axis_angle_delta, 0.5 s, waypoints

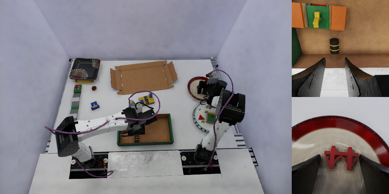R 468 -417 38, 92 9 -37, 10 -99 1, 69. L 132 41 103, 35 1 -94, 2 -100 0, 35. Camera -158 4 953, 51 -2 -86, -3 -100 1

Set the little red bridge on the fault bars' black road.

right position: 0.8 -0.1 0.3; rotation: -0.43 -0.82 -0.37 1.9; gripper: 6.9
left gripper: 3.5
